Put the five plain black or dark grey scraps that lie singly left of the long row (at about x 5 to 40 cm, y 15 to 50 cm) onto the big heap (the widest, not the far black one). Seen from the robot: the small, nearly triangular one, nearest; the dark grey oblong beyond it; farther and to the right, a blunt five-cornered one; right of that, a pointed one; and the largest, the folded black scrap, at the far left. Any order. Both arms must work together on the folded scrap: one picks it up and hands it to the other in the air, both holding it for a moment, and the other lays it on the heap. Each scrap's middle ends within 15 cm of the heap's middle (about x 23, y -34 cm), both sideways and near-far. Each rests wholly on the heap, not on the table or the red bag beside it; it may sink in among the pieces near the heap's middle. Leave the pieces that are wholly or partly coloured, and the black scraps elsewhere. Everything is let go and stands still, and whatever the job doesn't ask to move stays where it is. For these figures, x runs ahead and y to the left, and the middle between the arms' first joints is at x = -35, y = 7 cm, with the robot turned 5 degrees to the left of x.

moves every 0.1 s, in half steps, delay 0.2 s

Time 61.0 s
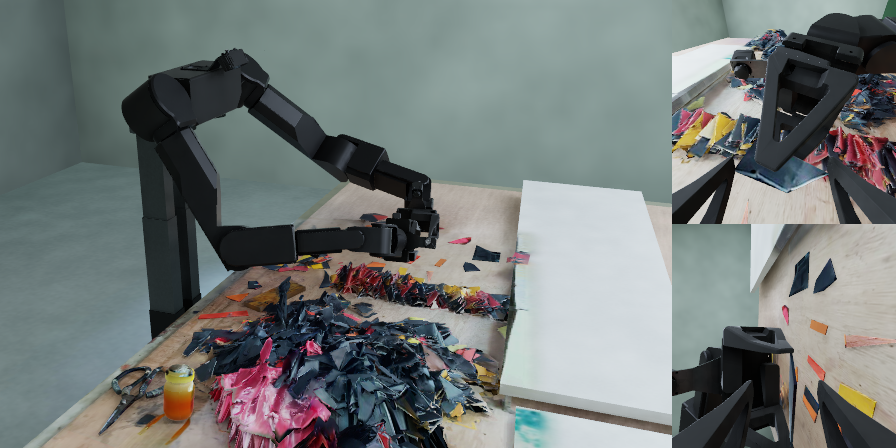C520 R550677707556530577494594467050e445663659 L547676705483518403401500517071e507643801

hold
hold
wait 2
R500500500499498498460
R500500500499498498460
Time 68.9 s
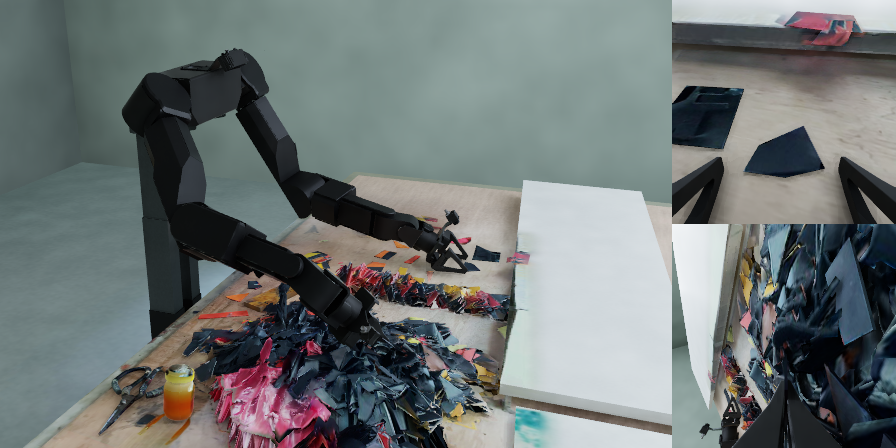C520 R524680585569568525436573475001e429634618 L585701725586550486483501401089e485666780

R498508501 L506498500
R498510501 L504498501
R498510501
R499510503
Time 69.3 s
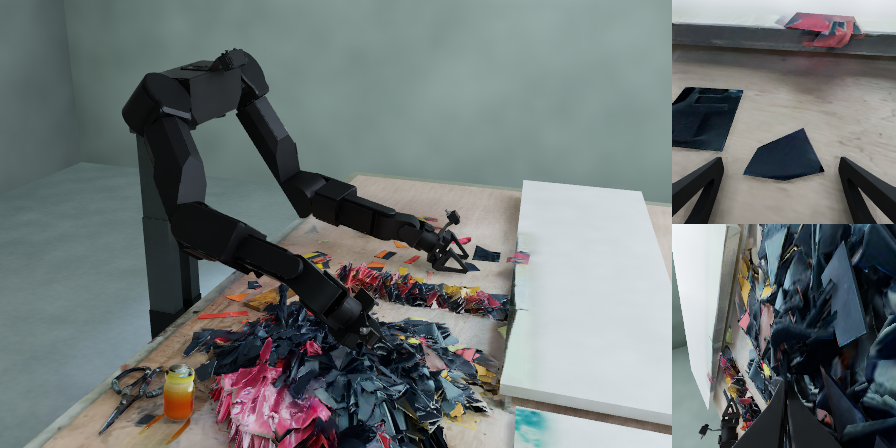C520 R524681585568569524436573475001e429634618 L585700725586550486483501401089e486666779

R501506504
R501504504
hold
hold
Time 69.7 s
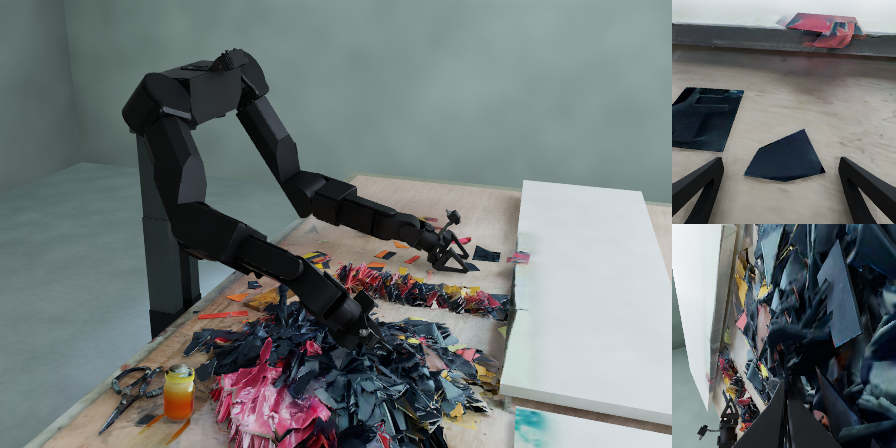C520 R524682585568569524435572476001e429634618 L585701725585550486483501401089e486666779

hold
R500500500500500500514 L499504496502498499500
R500500500500500500514 L496506495
R500500500500500500512 L495508493
L495512498
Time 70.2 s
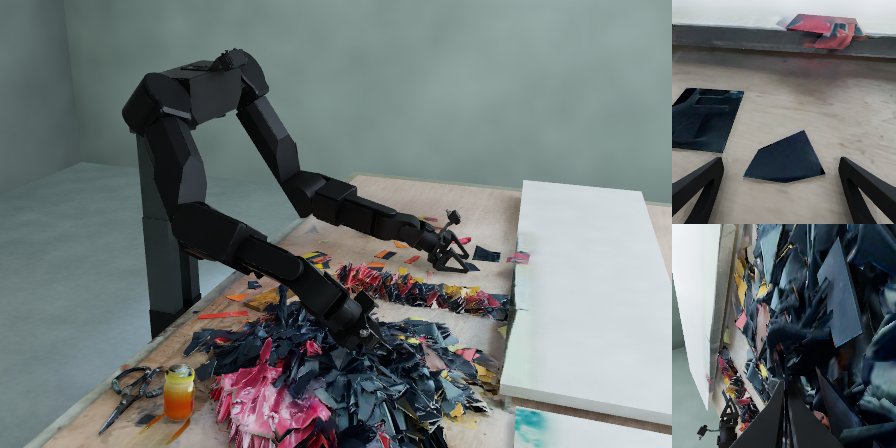C520 R524682585568569525435572476007e429634618 L586701725586550486484501401089e486666779

L497514503
L495516504
L492522507
L488526509
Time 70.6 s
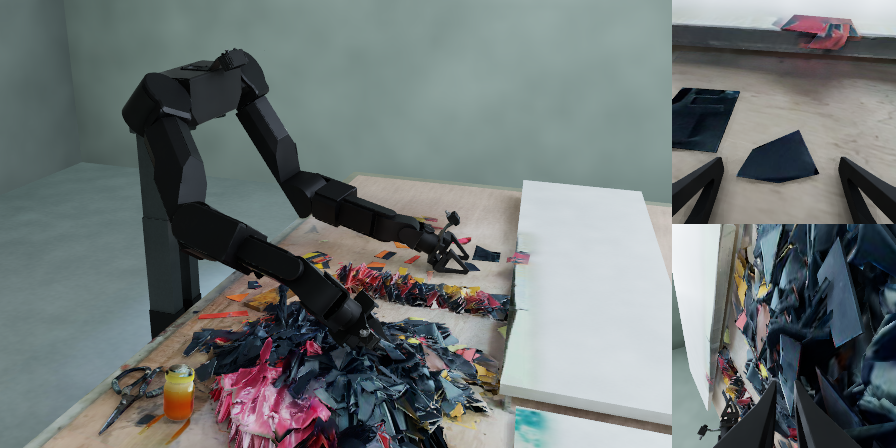C520 R524682585568569525435572476014e429634618 L585701724586548486484500401089e486666778

L486530509
L490524508
L488526509
L490524508
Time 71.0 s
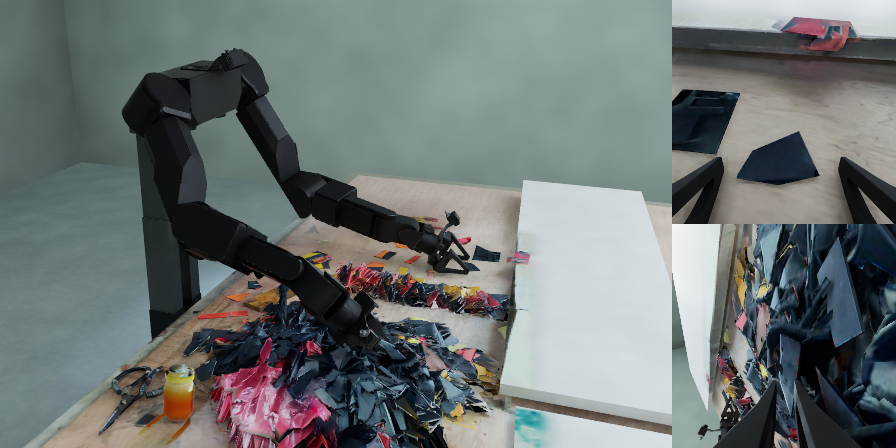C520 R524682585568569525435572476014e429634618 L586701724587547486484501401089e486666778

L490524508
L490524508
L490524508
L490522508
L488524509
R493492498500500500517 L488526509
R486484497500500500517 L486528509499498504500
R474470503500500500531 L486528509499498504460
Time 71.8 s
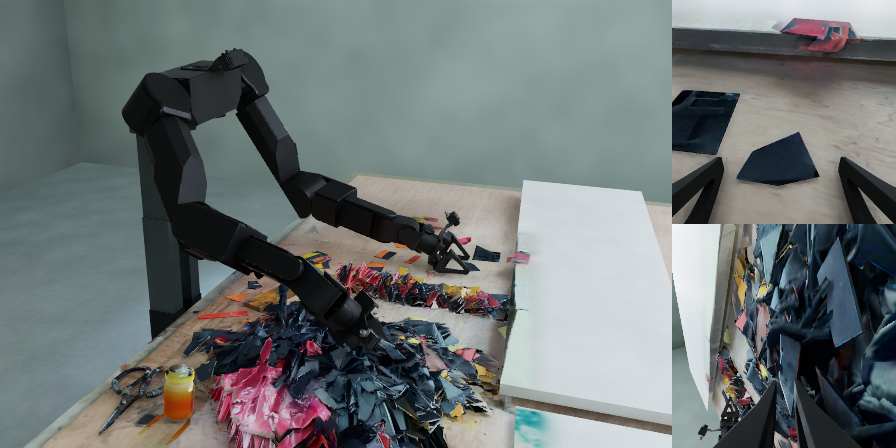C520 R524682585568569524435572476017e429634618 L586701724587547486484501401089e486666778

R462466512500500500522 L488528509502500506460
R460464529497496497513 L485528501502502506460
R471462549498494494500 L483526493502506506460
R488464545498492494500 L482526496502504506460
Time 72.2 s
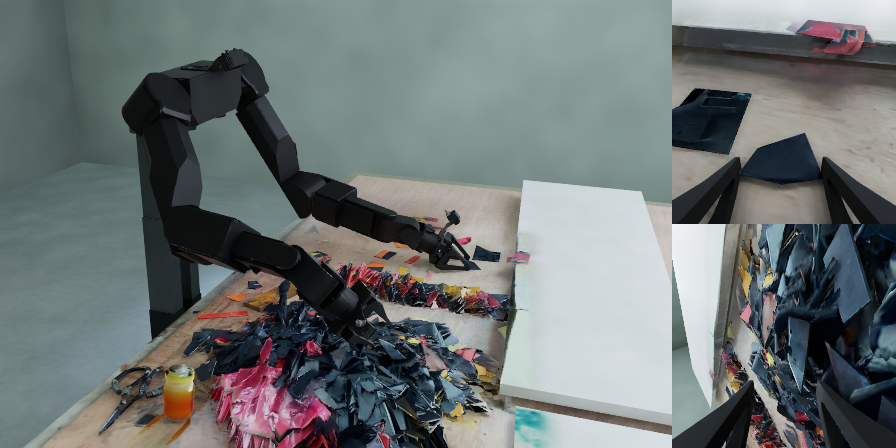C520 R522678587567570525434572477048e425635618 L587701726588546489487499401062e486666778

R497466550497490492500 L482526498502504506460
R495472557499490492500 L482526498502502506490
R492484548499490492500 L482526498502502506490
R495490551502490493500 L482506498502502506490e498502513
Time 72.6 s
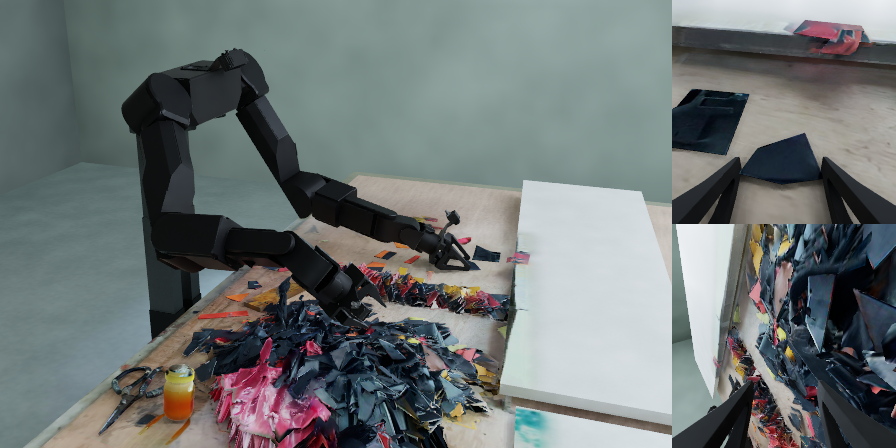C520 R519672597568568528437573475050e418640618 L587701726588546488486499401062e486666778

R501488561504490492500 L482488498502502506490e500502517
R498488554502490493500 L485486495503506503490
R504494564502490493500 L493480498
R507494572504488492500 L498474501
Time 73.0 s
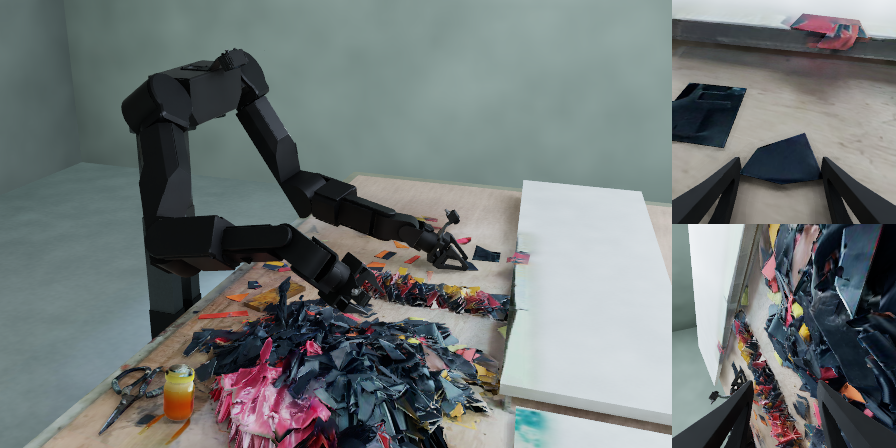C520 R519670606569565532441576472050e415643619 L585700725586550487486498401062e486666779

R505496562504488492500 L500476500
R506498564504490492500 L497464499499508492490
R506498568504490492500 L495450498498516490490
R503500563504490494500 L498452501498514490490
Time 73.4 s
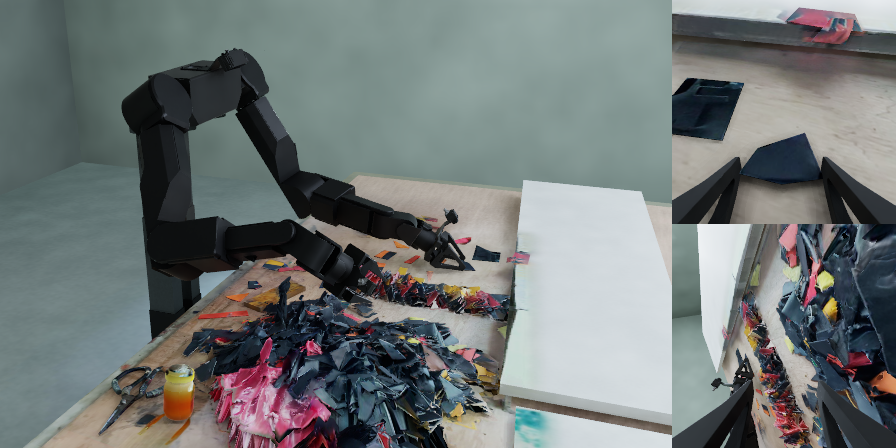C520 R521669617569562537446579470050e415646622 L583700725584552486485498401062e485666781

R507500566504488494500 L496450499496522489490
R507500568502488493500 L487448488492534490490
R505502560502490495500 L489456500496524489490
R504508571504488494500 L489458504498522488490
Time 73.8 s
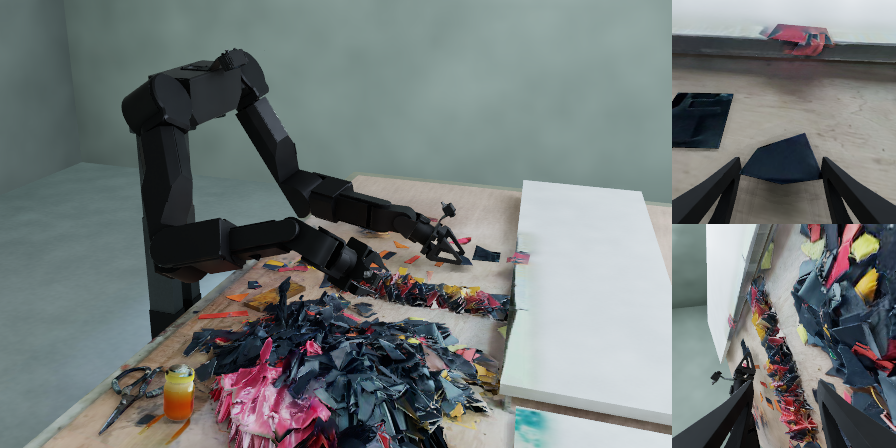C520 R524668627570558542452581468050e416650625 L581695723582550473471496404062e484667787

R508506574504488492500 L477454485494532489490
R503506563504490494500 L481458490494526489490
R506506568504488494500 L485462499496524489490
R508506569502488495500 L476462487494532489490
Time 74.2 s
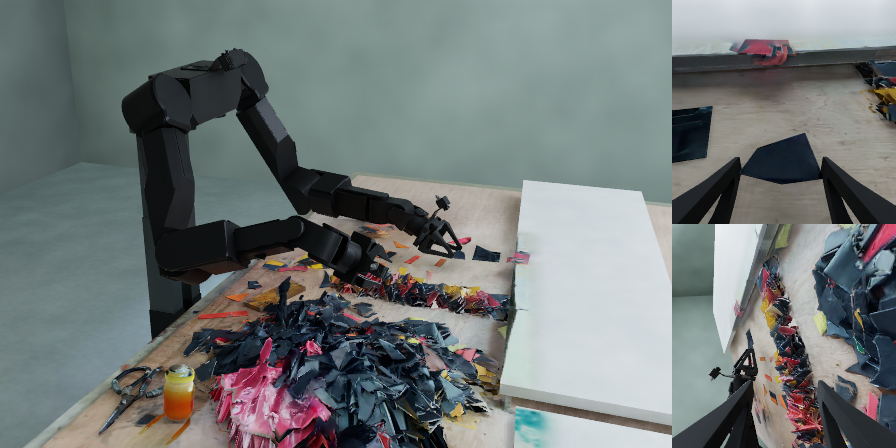C520 R526668638570554547457584467050e418653628 L577691722577546456454493411062e484667796

R505506560503490497500 L480466492497524491490
R507506568504488494500 L482468496497524491490
R509506567504488492500 L471464485492534490490
R505510560503490497500 L479470495497526491490
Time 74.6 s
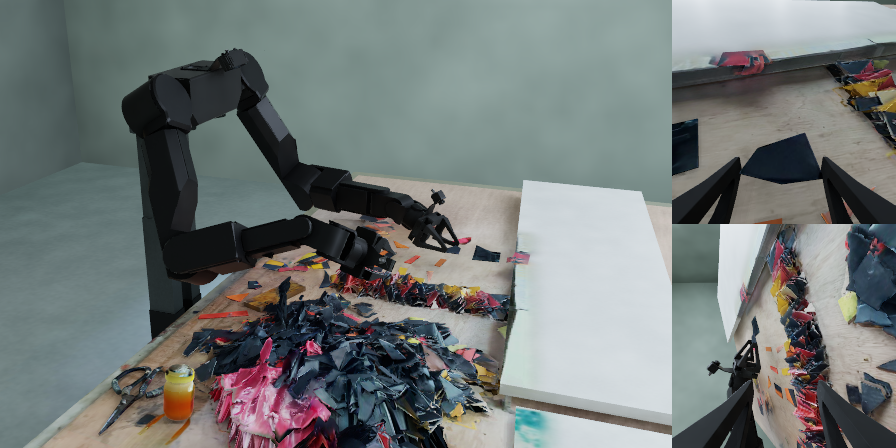C520 R529668649569551552462586466050e421656632 L574687721570542442439492421062e484666803

R507512566503490497500 L482472498498524490490
R509510567502488493500 L471468485494534489490
R506510557502490495500 L479474489497524491490
R505514562503490497500 L487472494497522491490
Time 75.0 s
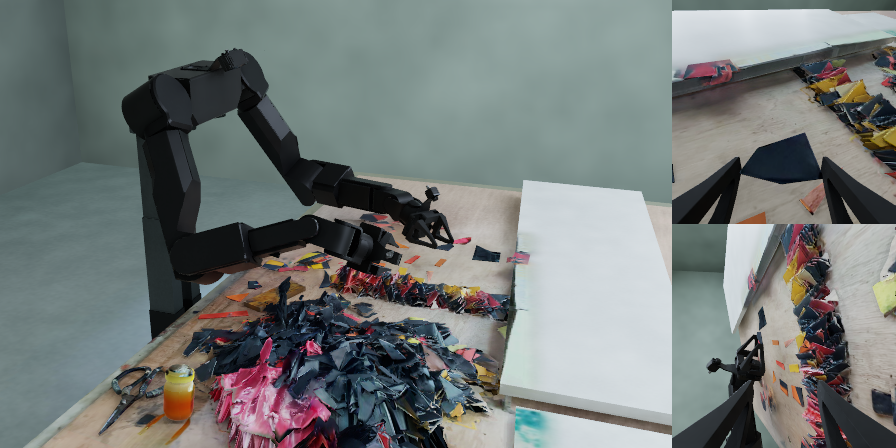C520 R532668658568547556467588465050e424658635 L569685719560538429426491433062e485664808

R510514562502490495500 L480466486494532489490
R507516555503492497500 L489472493497524491490
R509516561506490498500 L492476496497522492490
R512520557503490497500 L477478489495532491490
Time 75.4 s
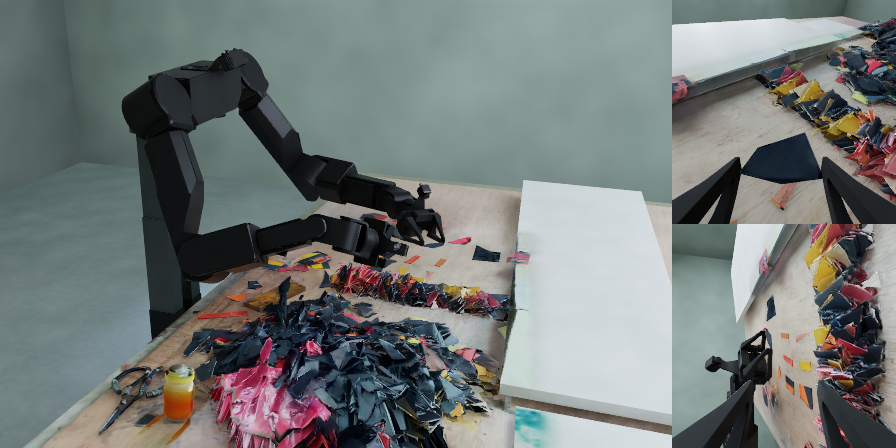C520 R535667671566542562476590464050e428660640 L562681715543531415413491452062e488661811

R511520547502492499500 L486480490499524492490
R512516557504492499500 L491480493499522492490
R519512557502490495500 L476476487495532491490
R515510548503492497500 L487484492497524492490
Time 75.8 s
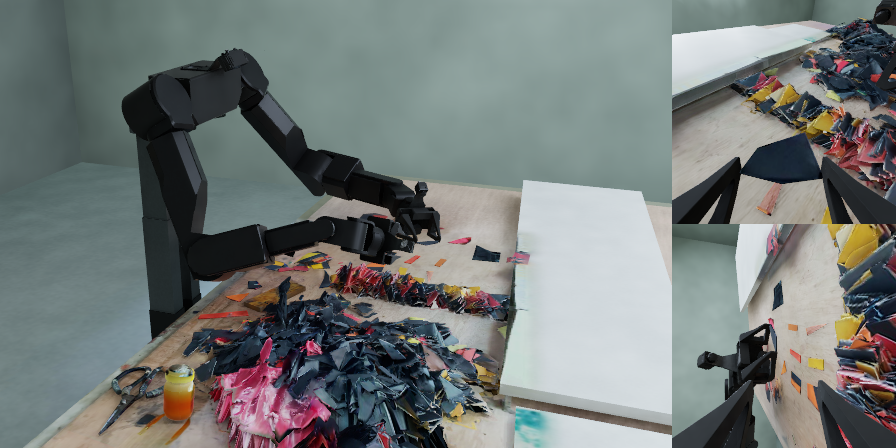C520 R538670682563539567481591465050e431663645 L557679713528527408405492469062e492657812

R518510551503492497500 L491484493499522492490
R524508549502492493500 L481486490498530490490
R520510544503492497500 L488488490499524492490
R518510543503492497500 L496486489500518494490
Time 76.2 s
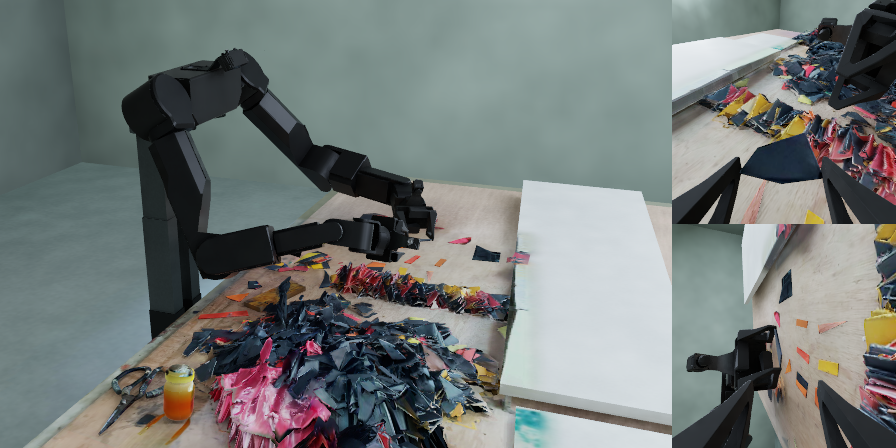C520 R541671690561536570486593465050e434664649 L553677711513522403401493486062e496653811

R517510530501494497500 L488490485500520494490
R517512530501496497500 L486490479498520494490
R515506529 L490486478498516494490
R510508522502496499500 L492488484500514494490
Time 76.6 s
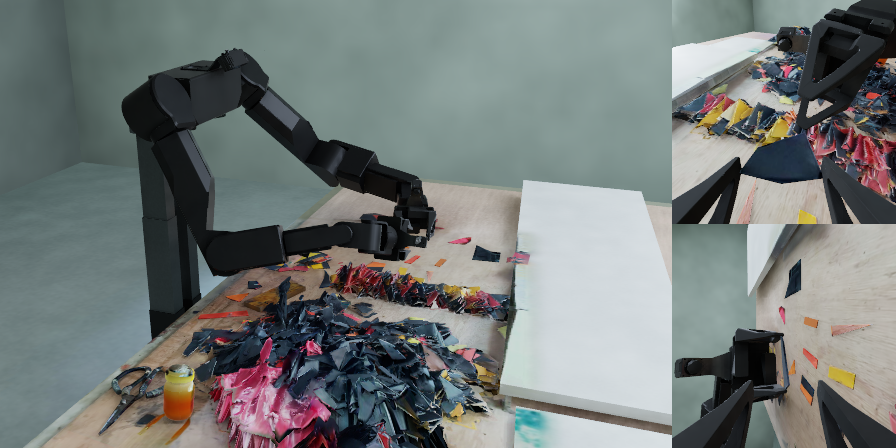C520 R544673698558533574490594466050e439664654 L549676710498520402400496501062e501649809

R510506516 L493492488500512494490
R510504511500498500500 L495492487500510494490
R507502514499496498500 L495490485498510494490
R507504514 L494488483499510496490
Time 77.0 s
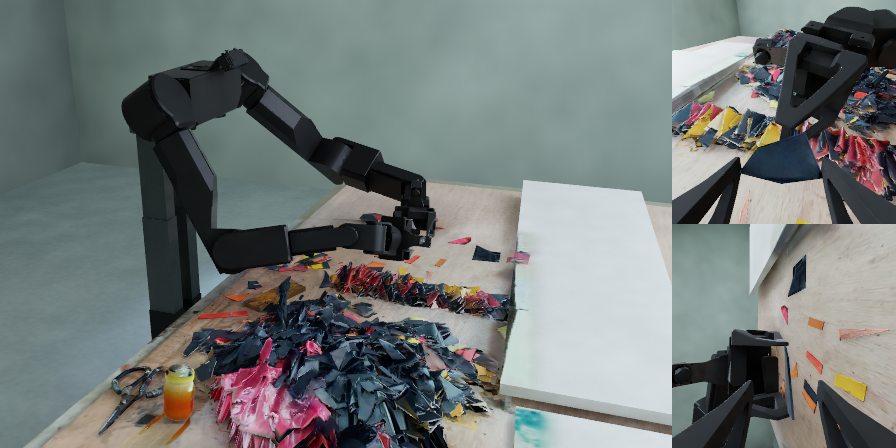C520 R547674703557531576493594467050e442663656 L548676708490518402401497510062e504646805

R509504512501498497500 L496488484501510496490
R505502509 L498490488500510494490
R503502503 L498490490501506496490
L499492492
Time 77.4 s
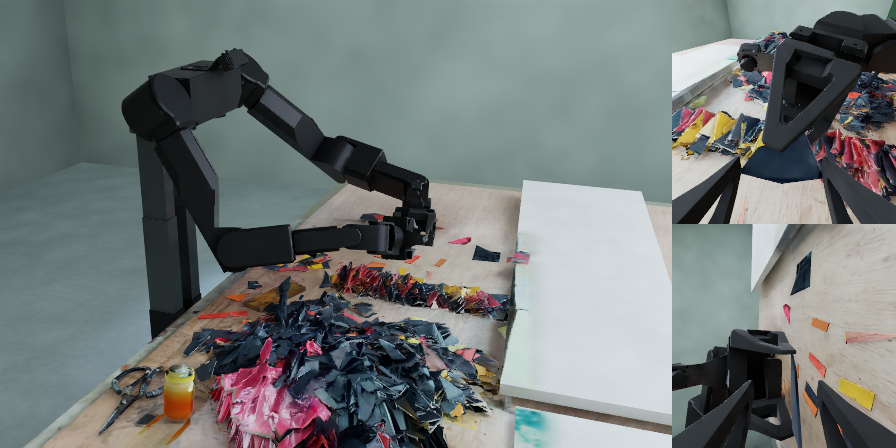C520 R548675706556530577495594467050e444663658 L547676706485517403401498515062e506644803

L497488492
L497488492
L497488492
L497488492
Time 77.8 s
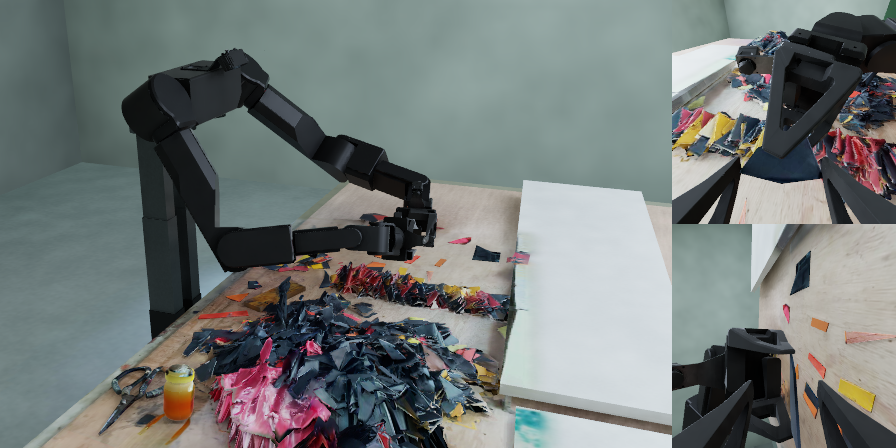C520 R548675706556530577495594467050e444663658 L547676706484517403401498516062e507643802

L498490494
L497496497
L497498499
hold
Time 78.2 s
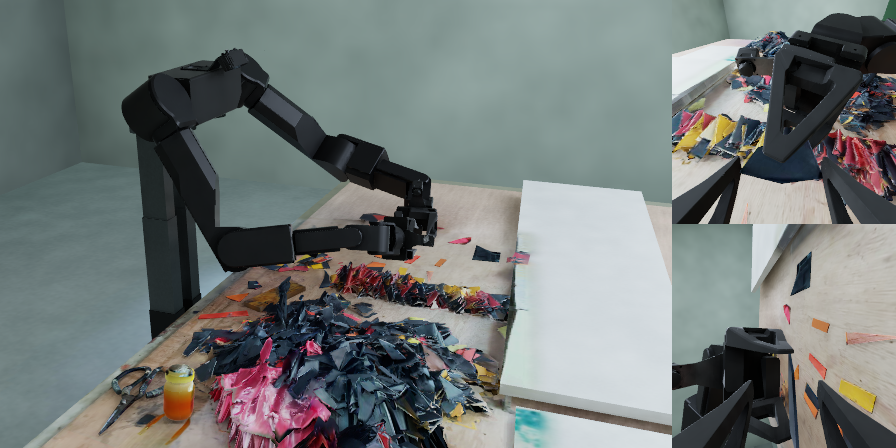C520 R549675706556530577495594467050e444663658 L547675706484517403401499516062e507642802

hold
hold
R500500500500500500460
R500500500500500500460
R500500500500500500464
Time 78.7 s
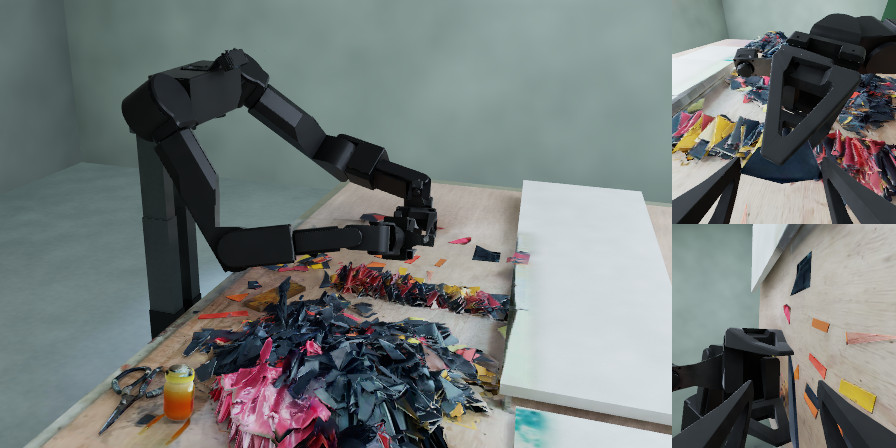C520 R549675706556530577495594467043e444663658 L547675705483517403401499517062e507642802

R500500500500498500484
hold
hold
hold
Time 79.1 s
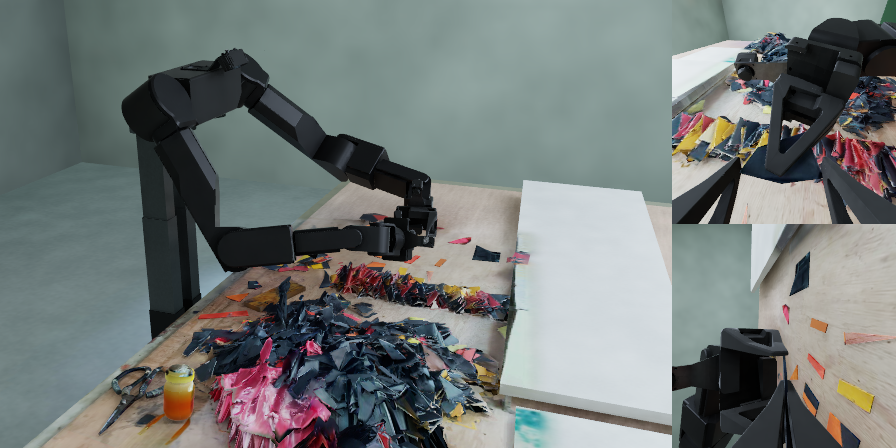C520 R549676706556530577495594467001e444663658 L547674705483517403401500517062e507642802

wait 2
L498502501500500500518
L498502501500500500518
L498500501500500500517
R499504498
R497506499
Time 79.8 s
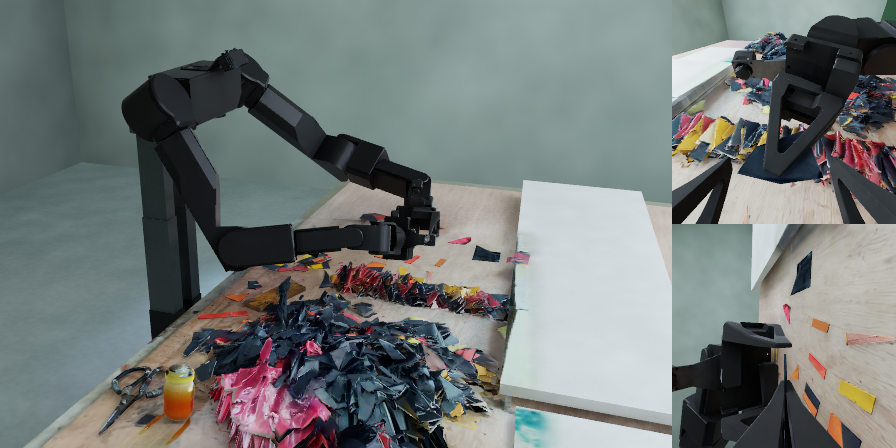C520 R549675706556530577495594466001e445663658 L547674705483517403401500517076e507642802

R497506499
R498506501
R498506501 L505496507503494501500
L507494512503488501500
R491496488 L510494526505480502500
R483490476 L517496541508474505500
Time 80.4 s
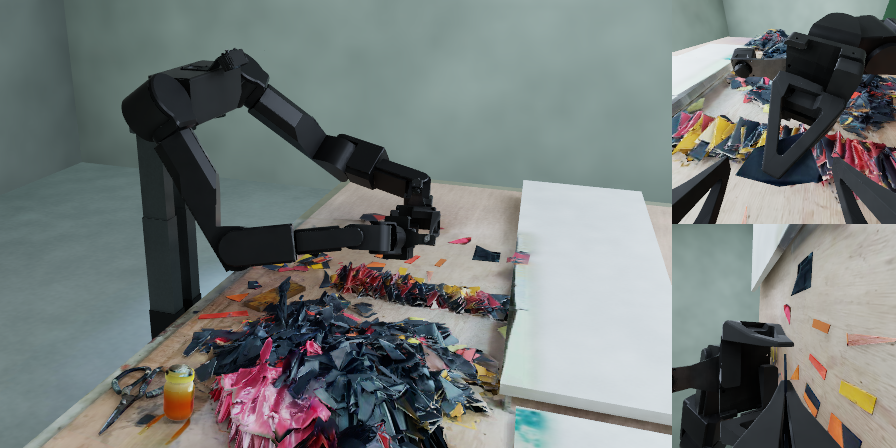C520 R549675706556530577496594466000e445662658 L547674704485519403401499515078e507643803

R474486452499504503500 L523494547508474504460
R468480429498510505500 L531490544505474502460
R475490437497510503500 L527492535504482501460
R475488443496508501500 L520498525503488501460
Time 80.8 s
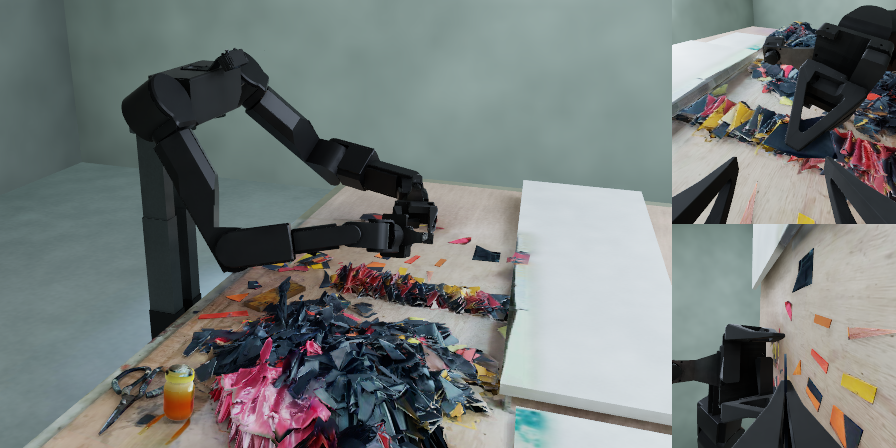C520 R547673705555531578495594467001e444663657 L550673709498524403400496501066e502648809

R471490443498508505500 L522502520503486503471
R466484429498510505500 L528502526506482504487
R476492434497510503500 L517502524503488503500
R476492440497508503500 L520502525503488501500
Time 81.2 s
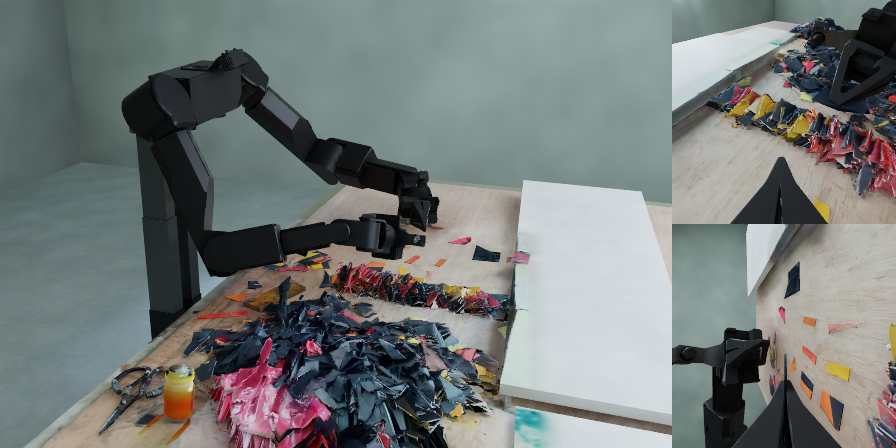C520 R543671694558534574489593466001e438663651 L556672714510527404401495489000e500648813

R474494439498510507500 L528506524505482502500
R468492424496512508500 L529506528506480504500
R477496436495510504500 L518504521501488504500
R477496442497508503500 L520504520503488503500
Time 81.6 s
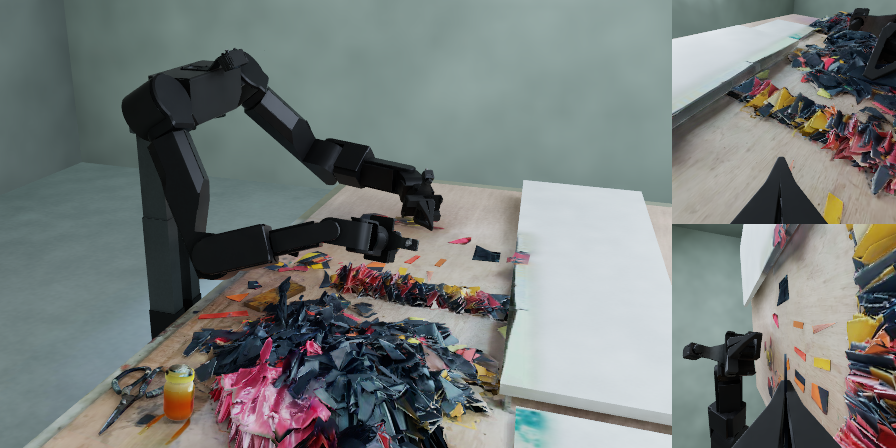C520 R538669681562538569482592465001e432662645 L561673718520531407403494477000e498649815

R474496439498508507500 L530508523506484504500
R468496424496512508500 L530506525503482503500
R476496434495510504500 L520506520503488501500
R477496442497508503500 L518508519503488503500
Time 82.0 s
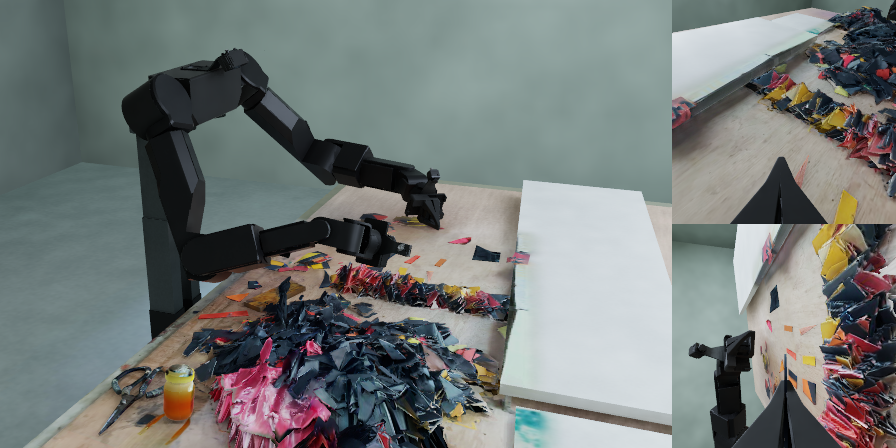C520 R535668670564542565476591465001e428660640 L566674720529535411406493467000e497650816

R474498439498510507500 L527512522506484504500
R470498422496512508500 L532510524506480504500
R476498434496510506500 L519508517503488503500
R478500440498510505500 L518508515503488501500
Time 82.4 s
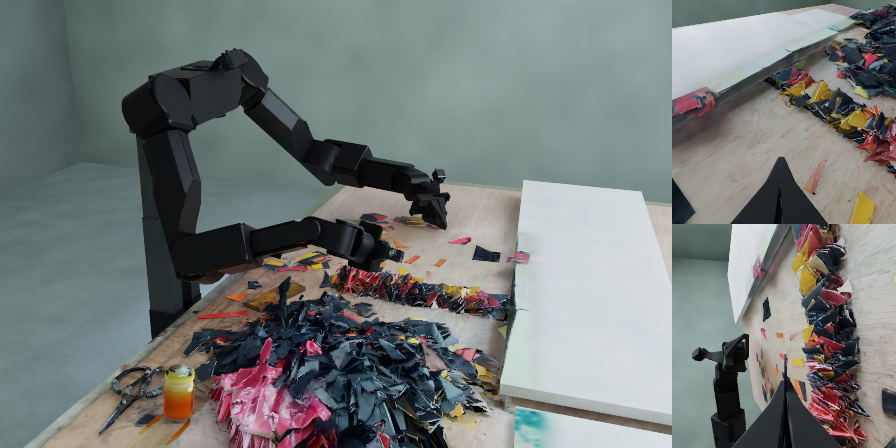C520 R531667659566545560471589465001e424658635 L571675724537538415410493458000e497650816

R476502439498510507500 L525514516505484502500
R471502421496512508500 L528516518506482504500
R476502432496510506500 L515512507503490503500
R478504438498510507500 L515514507503490503500
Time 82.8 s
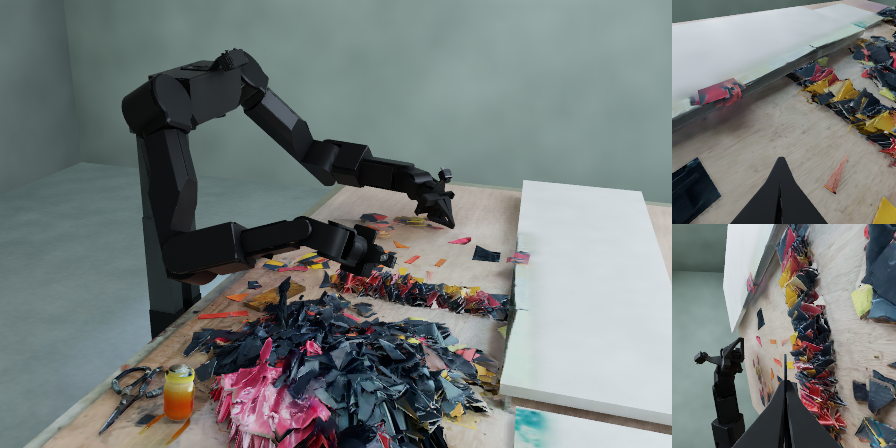C520 R528666648568548555466587465001e420655631 L576676727545541421415493448000e497650816

R476510434499510509500 L526518514506484504500
R471508413497514510500 L531516514506480504500
R476504428496512508500 L522514509503488503500
R478502433498512507500 L520514508501488504500
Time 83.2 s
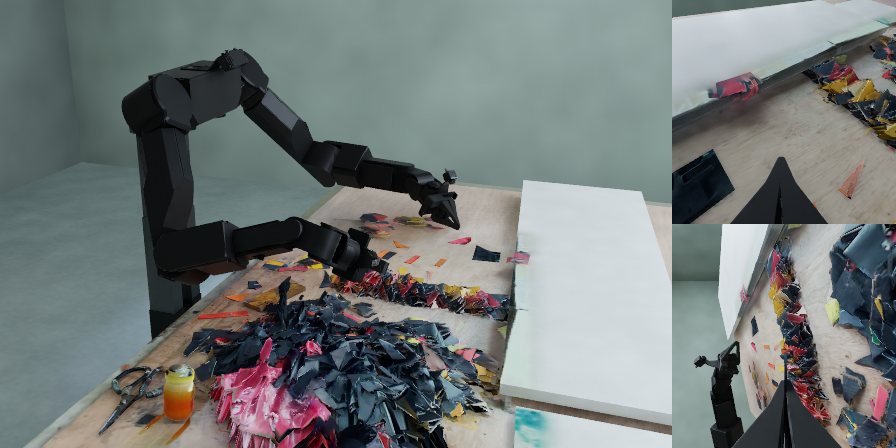C520 R524666638569552551461585465001e416653627 L580677729551544426420494441000e497651815

R479504431498510507500 L530520517506482504500
R474504411497514510500 L533520516506482504500
R480498426496514508500 L522510509503488503500
R484492431496512506500 L527508509503486503500
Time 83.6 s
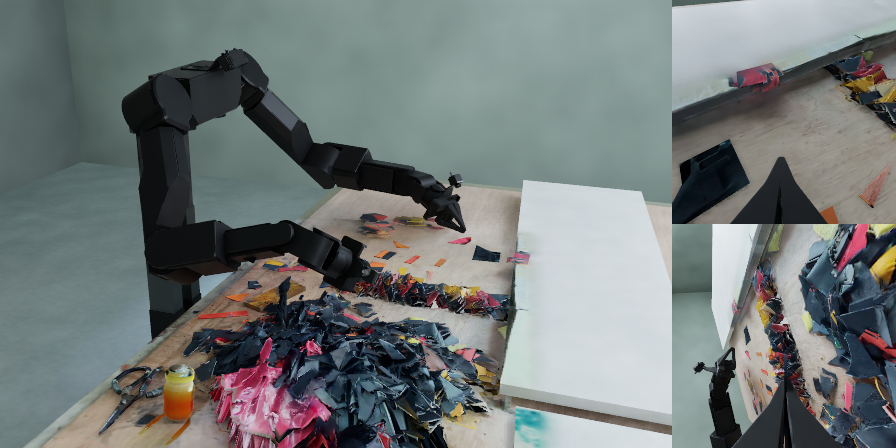C520 R520668627569556547455583467001e413650624 L584681732557548433426494433000e497652813

R482492428497510503500 L532510512505484502500
R476496409496514508500 L536514510506482504500
R481496424496514506500 L526508508503488503500
R484496431495512504500 L524512508503488503500
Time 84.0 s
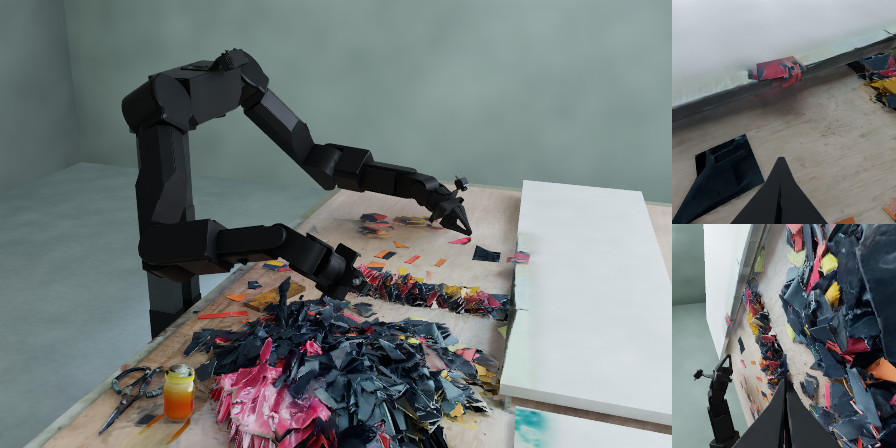C520 R516668616569559542450581469001e411646621 L589683734563551441433495426000e498652810

R482500428496512506500 L528518513503482503500
R475502407497514510500 L533522514506480504500
R480496426496512506500 L521514505503488503500
R481500430496512506500 L521512505503488503500
